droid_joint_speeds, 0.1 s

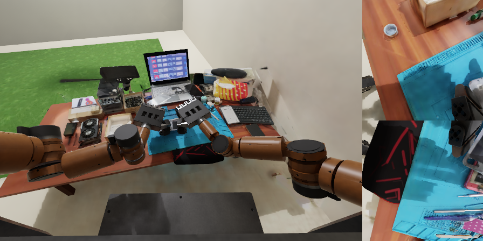R joints 145 -98 3 26 -52 -43 -59, 687 -26 41, 4 2 -100, -99 17 -3, 89, tips -94 -64 157, -131 -157 152, -107 -178 151, -37 -90 43, -19 -109 35. L joints -124 -89 -43 73 56 -61 107, 674 119 34, 3 0 -100, 88 47 3, 65, tips -92 68 153, -122 146 149, -87 154 152, -37 90 42, -18 109 35. Torso joints 62. Base. Camera 95 -1 711, 68 0 -73, -1 -100 0

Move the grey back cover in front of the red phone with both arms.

[0.01, -0.01, -0.10, -0.09, 0.01, 0.01, 0.11, 0.41, 0.000, 0.000, 0.000, 0.000, 0.000, 0.000, 0.000, 0.000, 0.000, 0.000, 0.000, 0.000, 0.000, 0.000, 0.000, 0.00, 0.00, 0.00, 0.00, 0.00, 0.00, 0.00, 0.58, 0.000, 0.000, 0.000, 0.000, 0.000, 0.000, 0.000, 0.000, 0.000, 0.000, 0.000, 0.000, 0.000, 0.000, 0.000, 0.000, 0.000, 0.000, 0.00]
